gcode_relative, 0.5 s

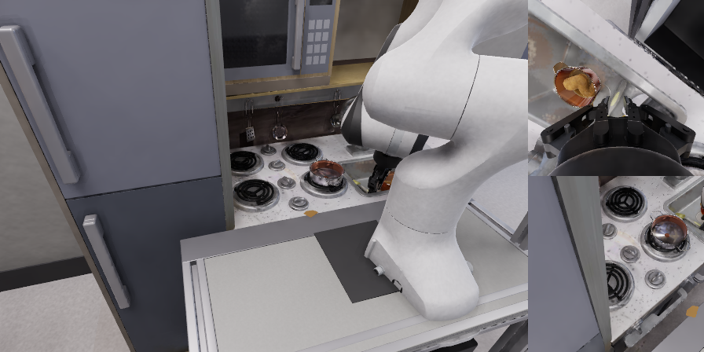R 312 -159 40, 17 -2 -98, -56 82 -12, 29. Camera -308 359 588, 79 -22 -57, -27 -96 0

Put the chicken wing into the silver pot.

G91 G1 X6.8 Y-26.3 Z43.3 A6.2 B7.7 C12.0 S28.5
